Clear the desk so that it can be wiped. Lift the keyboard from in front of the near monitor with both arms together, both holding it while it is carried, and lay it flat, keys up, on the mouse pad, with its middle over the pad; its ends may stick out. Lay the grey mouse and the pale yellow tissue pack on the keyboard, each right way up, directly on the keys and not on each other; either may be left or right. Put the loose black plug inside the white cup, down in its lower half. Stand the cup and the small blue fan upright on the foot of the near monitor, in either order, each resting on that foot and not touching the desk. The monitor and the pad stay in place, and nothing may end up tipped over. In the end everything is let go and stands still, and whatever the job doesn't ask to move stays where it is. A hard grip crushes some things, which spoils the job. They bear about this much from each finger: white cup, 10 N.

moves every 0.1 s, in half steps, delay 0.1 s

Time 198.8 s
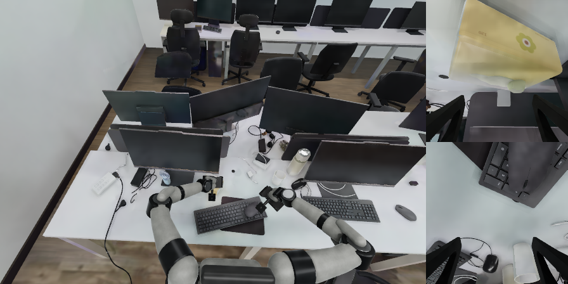C550 R593761358515598511436501577082e623669281 L512774398503582558400501503076e459682318

hold
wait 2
L499502502
L500506504
L500510504
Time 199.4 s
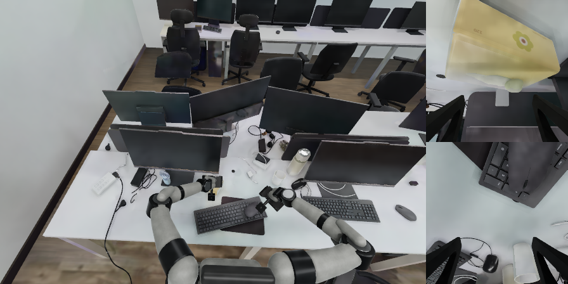C550 R593761358515598511436501577082e623669281 L510774399502581558400501502076e459682318

L503512502
L506512501
L508510503
L511510502
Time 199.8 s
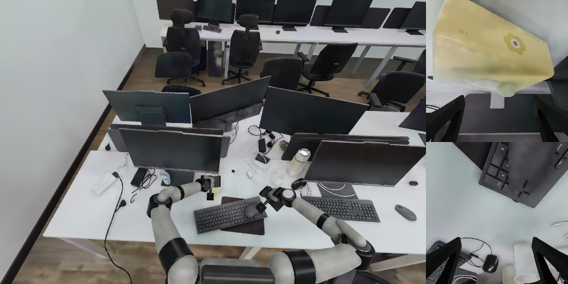C550 R593761358515598511436501577082e623669281 L508776400500582558400500500076e459683318

L511512502
L511510502
L510510499
L512510500
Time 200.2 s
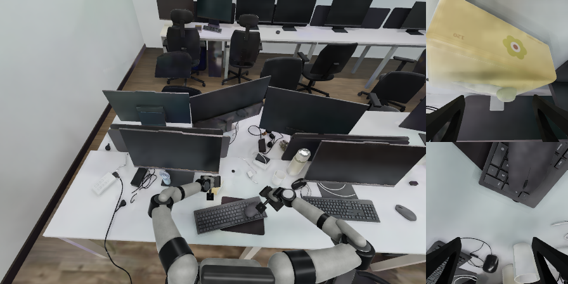C550 R593761358515598511436501577082e623669281 L508778400500582558400500500076e460684319

L512508500
L513510498
L511510497
L510510499
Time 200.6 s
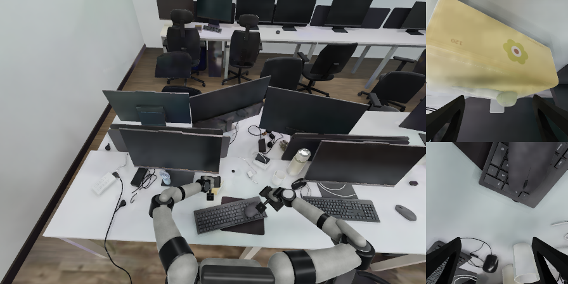C550 R593761358515598511436501577082e623669281 L508780400500582558400500501076e460686319

L510510499
L512510500
L513510498
L512510500
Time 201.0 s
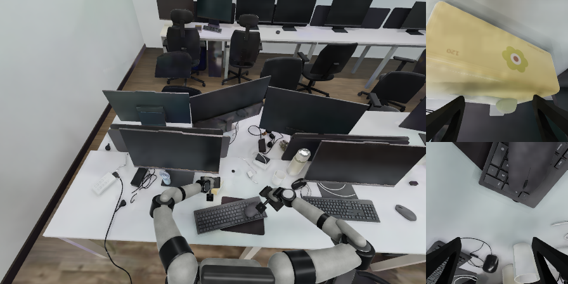C550 R593761358515598511436501577082e623669281 L508781400500582557400500501076e461687319

L513510498
L511514497
L510516495
L500500500500500500500
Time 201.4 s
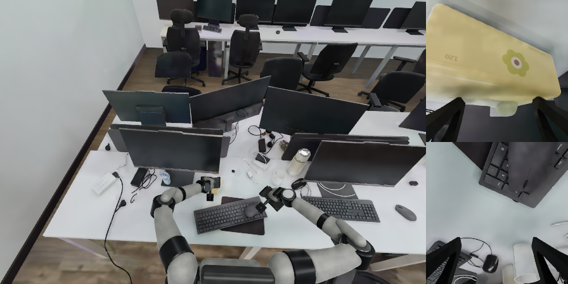C550 R593761358515598511436501577082e623669281 L508782401501581558400500501076e461687319

L500500500
hold
L506502499
L504502498
L498504492500494500500
L494502487500486500500
L497502482500480500500
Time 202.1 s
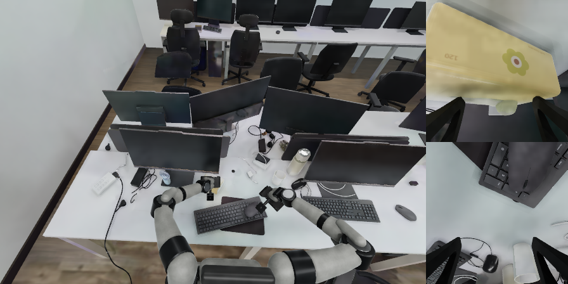C550 R593761358515598511436501577082e623669281 L508782401499581559400500498076e461688319

L494508480498478499500
L492510479498478499500
L490510478498478499500
L490510475497478501500
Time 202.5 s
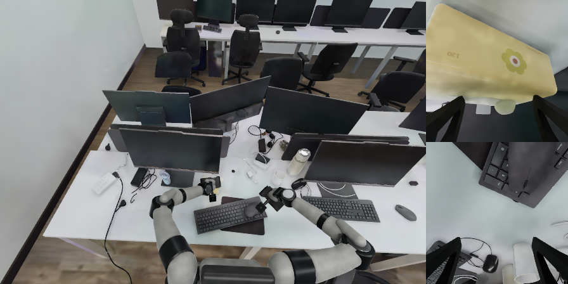C550 R593761358515598511436501577082e623669281 L507781399490581558402501482076e460688319

L490510475497476501500
L491510473498478499500
L491512473498478499500
L494512480496486500500
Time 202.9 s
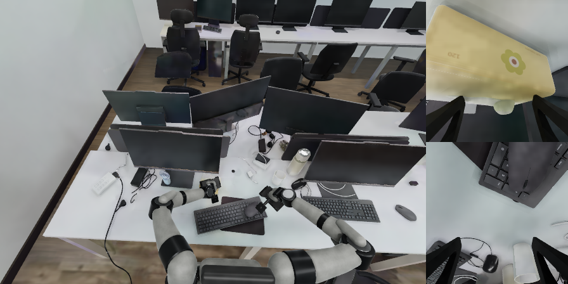C550 R593761358515598511436501577082e623669281 L504782396480580556407501465076e459689318

L495510481496490500500
L497510482497488501500
L498510480497486501500
L500510481496490500500
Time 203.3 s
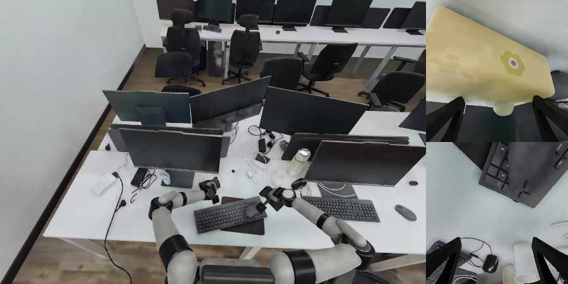C550 R593761358515598511436501577082e623669281 L502782395475580554409501458076e459690318

L500510481497492498500
L501510479498490499500
L503512480497490498500
L503512483496496500500
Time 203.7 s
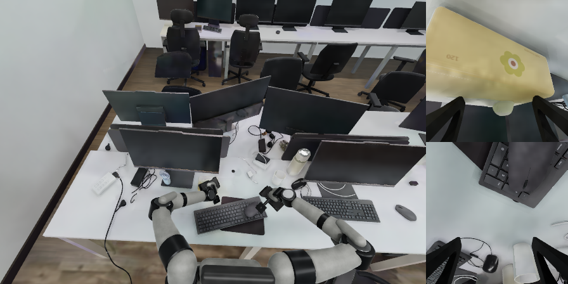C550 R593761358515598511436501577082e623669281 L501782393472580552413501451076e459691318

L506510487
L506510487
L503510488
L500500500500500500500
L500500500
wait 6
L499480494
L497460489
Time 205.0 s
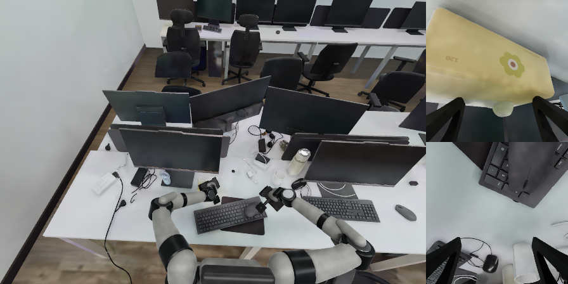C550 R593761358515598511436501577082e623669281 L501782393471581552413501450076e458690318

L487462494497510493495
L477470511498518485495
L463484517497522479492
L461490518497522479492
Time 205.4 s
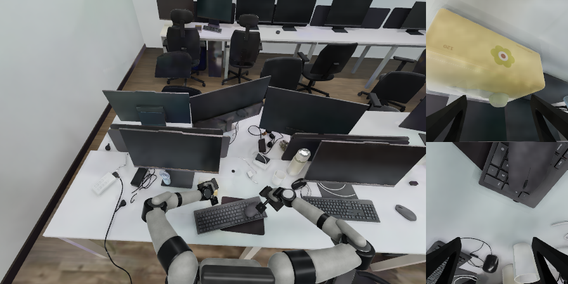C550 R593761358515598511436501577082e623669281 L499779390485585550408507461069e452685315

L466492517495524478492
L461492521495524478492
L457492520497522479492
L460494520497522479492
